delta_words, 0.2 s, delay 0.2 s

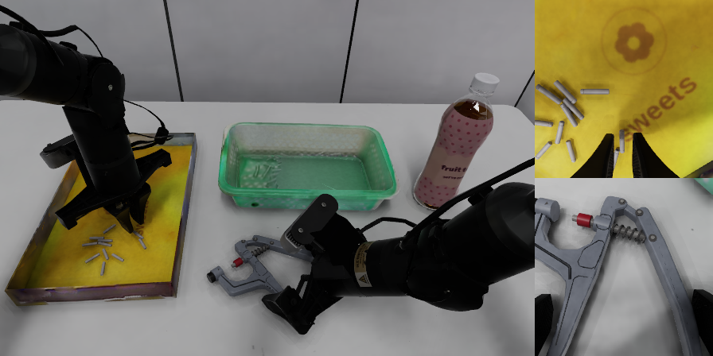R 41 433 270, -56 73 40, 59 1 81, 98. L -196 410 347, -1 100 -1, 62 2 79, 11. Camera 445, 1 68 73, 100 -1 0

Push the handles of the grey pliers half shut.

R right 2 up 4 away 1 cw 3 tipleft 1 open 1 L close 1
